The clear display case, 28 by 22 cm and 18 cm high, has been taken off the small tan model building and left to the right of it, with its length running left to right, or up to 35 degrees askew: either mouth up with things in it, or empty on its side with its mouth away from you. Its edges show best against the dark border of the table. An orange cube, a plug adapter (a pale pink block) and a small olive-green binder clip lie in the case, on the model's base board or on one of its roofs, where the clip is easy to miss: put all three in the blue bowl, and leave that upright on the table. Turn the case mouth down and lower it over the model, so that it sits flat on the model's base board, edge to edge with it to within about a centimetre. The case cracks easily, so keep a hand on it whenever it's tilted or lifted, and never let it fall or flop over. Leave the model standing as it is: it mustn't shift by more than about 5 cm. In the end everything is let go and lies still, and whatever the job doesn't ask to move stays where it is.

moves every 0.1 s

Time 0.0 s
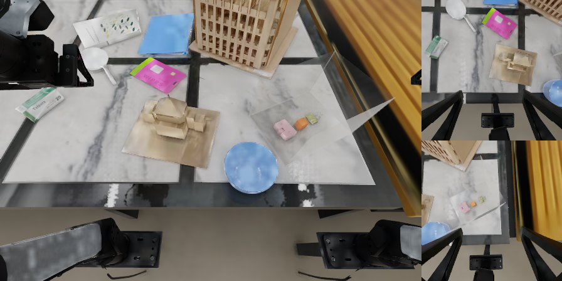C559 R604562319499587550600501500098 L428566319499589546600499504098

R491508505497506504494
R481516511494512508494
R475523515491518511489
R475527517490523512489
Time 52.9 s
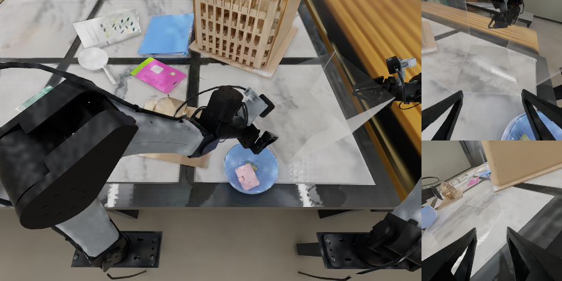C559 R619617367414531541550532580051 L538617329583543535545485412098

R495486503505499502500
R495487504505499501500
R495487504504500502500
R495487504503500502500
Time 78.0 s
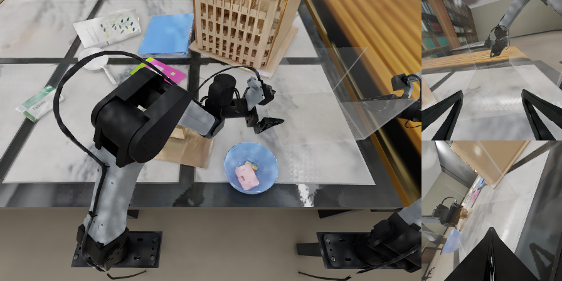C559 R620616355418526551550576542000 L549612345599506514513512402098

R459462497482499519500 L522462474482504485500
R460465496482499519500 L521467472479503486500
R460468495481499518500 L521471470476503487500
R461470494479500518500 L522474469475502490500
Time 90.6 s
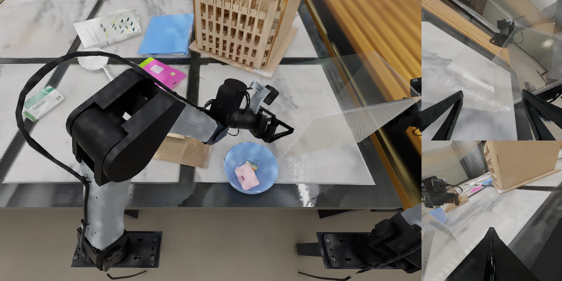C559 R621614346417521552556532576000 L551615330597524508520448417098

R495499500 L508499500
R495499500 L508499500
R495499499 L508499500
R495499499 L508499499
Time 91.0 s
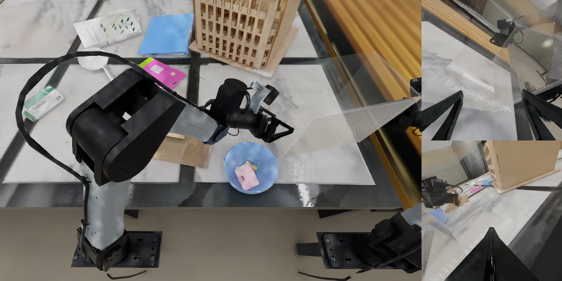C559 R621614346417521552556532576000 L551615330597524508520448417098

R495499499 L508499499
R495499499 L507499499
R495499499 L507499500
R495499499 L507499499
R495499499 L507500499
R495499499 L507500499
R482506495495495502500 L512492496503501498500
R470513491490491502500 L517484493505501496500
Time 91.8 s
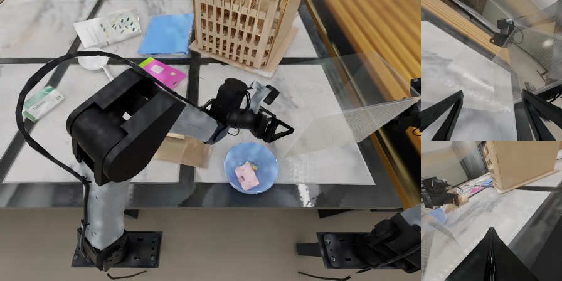C559 R621614346418520553556532576000 L551615330597525508520448417098

R467511492487491504500 L519478492506501495500
R466508493484492505500 L521473492507501493500
R466495495480494507500 L521461492504501491500
R467481496477496510500 L520450492501501490500
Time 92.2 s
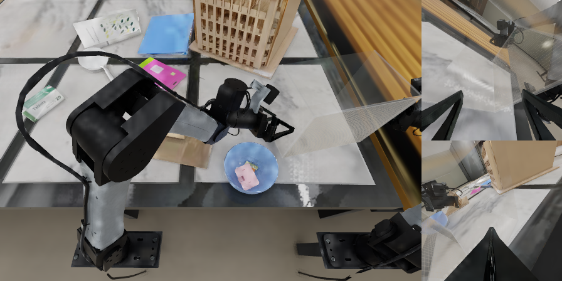C559 R621613346418520554557538573000 L551615330597524508520446418098

R464467496474497512500 L515441492495500488500
R460460496473497513500 L511431494490499487500
R453457495471496514500 L503427496485498487500
R447457495470495515500 L496429498481498487500
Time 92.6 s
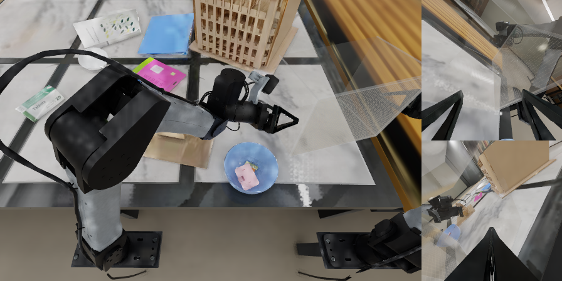C559 R619599346419521555556556561000 L549603330598518505516434426098

R439455495471493515500 L488433499479498488500
R434452494472492515500 L484441496477500490500
R432453494475491514500 L484454490477502492500
R434453495479491514500 L486468483478505494500
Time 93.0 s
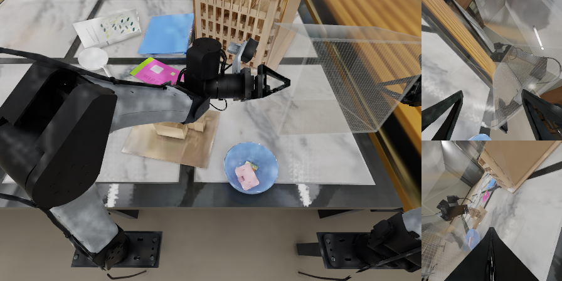C559 R608589344416525548548575545000 L538583338599508514515420441098

R438454496482492514500 L491482476478509496500
R438453496485492514500 L491490470478512497500
R437449497488492515500 L490493466478514496500
R435445496490492516500 L488493463478515496500
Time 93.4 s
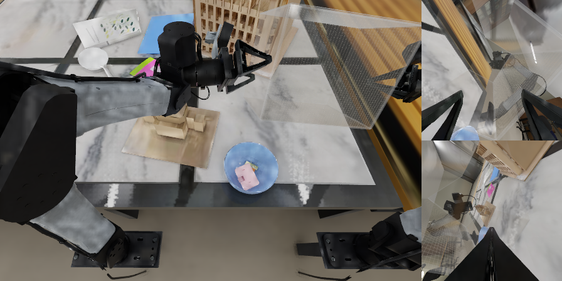C559 R598584343413529540543584533000 L528576341598505518513412455098

R447450499495494515500 L501499461483516497500
R459456501500496514500 L513503459488518498500
R456454500500495515500 L510502457487518498500
R446449498499492517500 L500499456484518497500
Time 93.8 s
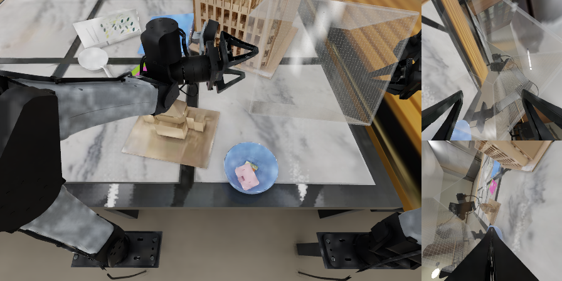C559 R590580342411531534539589522000 L520573343598504521510406468098

R448451498501492516500 L503498457487517497500
R446446497501492517500 L501494458486517496500
R443445496500491519500 L498492455484518496500
R449448497502492519500 L504495454486519497500
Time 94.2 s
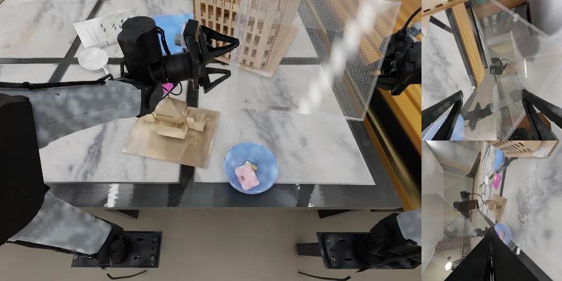C559 R581576340409531527535592515000 L510570344596502527508403479098

R446447496501491520500 L502492453485519497500
R446447496500491520500 L502492451485520497500
R437448492496488520500 L494490450482519497500
R433449488493486520500 L490488450480518497500
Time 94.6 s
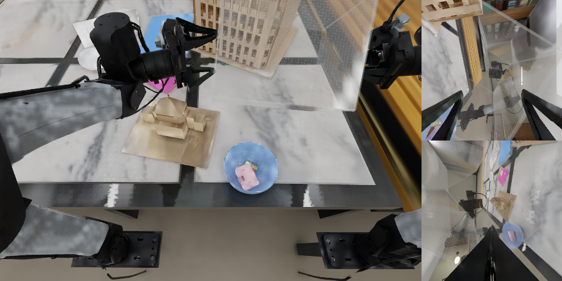C559 R570570340406527522530595510000 L499567345594502534505400492098

R438452486492486520500 L495489449481520497500
R438455486491485519500 L496488449481520496500
R437459485489484517500 L496488449481521496500
R441463485490484515500 L500488448483522497500
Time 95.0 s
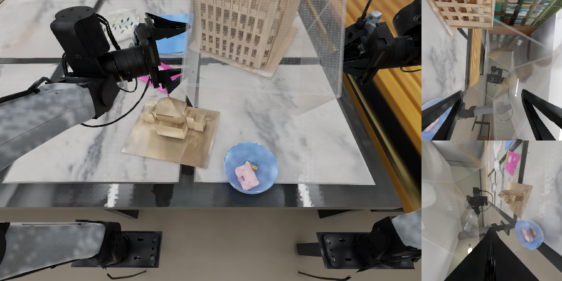C559 R557566339403522511522597500000 L486566345590508543503401513098

R441467484489484513500 L500484449484523496500
R439469485490483512500 L500478452486524495500
R442470483490483512500 L504474456492524495500
R441473483489483511500 L503467460495523494500
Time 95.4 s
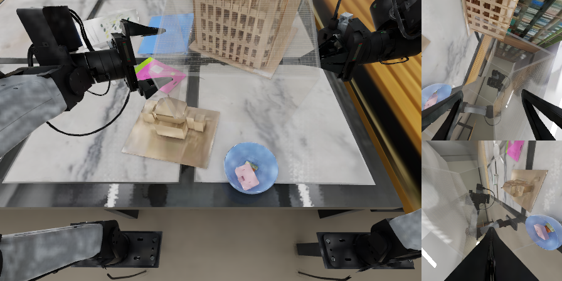C559 R546564338402522503521597490000 L475568344587518546500407537098

R439478486489483510500 L502461462497523492500
R444481486489483508500 L507459463501524491500
R443487485488483506500 L506459470504524489500
R441493488490484504500 L505460476505523487500
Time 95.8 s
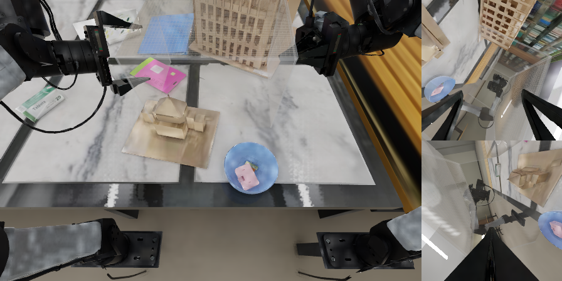C559 R532561336402519492520596482000 L462565342582533548501417555098

R443496490493485504500 L507460481508522486500
R443499488494485502500 L506464485511520485500
R443504489496486501500 L505466488514518484500
R443507491498487501500 L505470492516516483500
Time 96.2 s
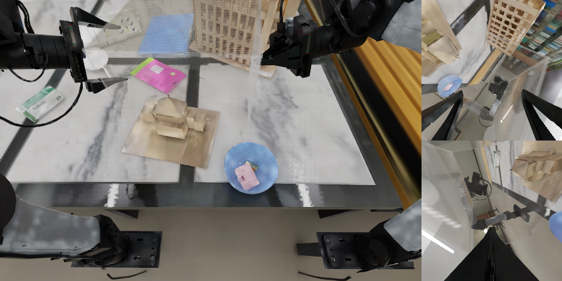C559 R520563334403518481522595477000 L449566343579540547505420560098

R446515492500489500500 L508478495516515483500
R449520493501490500500 L510485496515514483500
R450526495502491499500 L511492498515513483500
R458524496502493499500 L519488498515513484500
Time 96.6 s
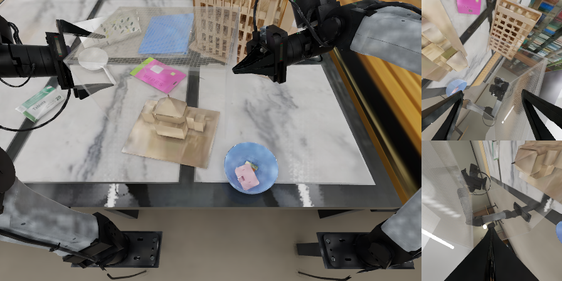C559 R510567333405518474524594477000 L439572344578540548505419559098

R462531497503495498500 L522493498514512485500
R464536498504497498500 L524499498513511486500
R462544498503497497500 L522509499511510487500
R465541499501498496500 L525510498508509486500
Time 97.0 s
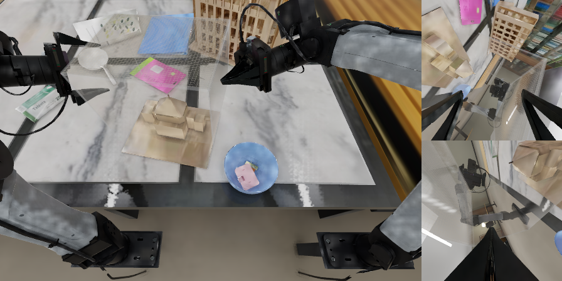C559 R504575332406517471524595479000 L434578345578539550508416554098

R468544500501500496500 L528516497506509485500
R470545502504501497500 L530520495505508484500
R470546502503502496500 L531524494504508483500
R472550504503503496500 L534529493502508483500
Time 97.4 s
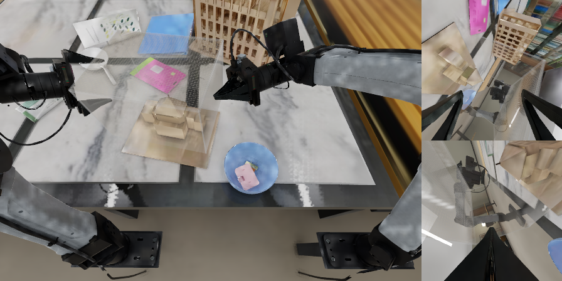C559 R501586331406516470523595478000 L431590346576539552509415552098

R475550506504505496500 L538530491502508482500
R478546507504506496500 L541526490501508481500
R479544509504507496500 L543528487499508480500
R479542510505507497500 L545529486498508479500
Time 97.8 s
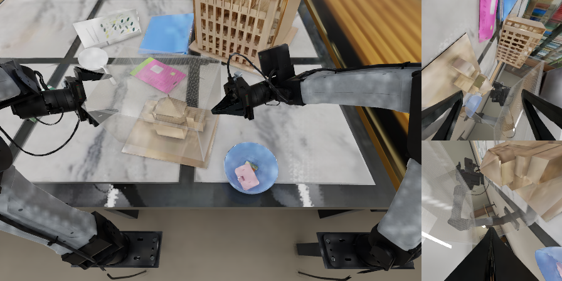C559 R500597330406517472524594477000 L430600347574539555510413549098

R479541510504507496500 L545528484497508479500
R480538511503508496500 L546526482494509479500
R488530514503508495500 L534518485494507484500
R494524516502508495500 L525512488495505487500
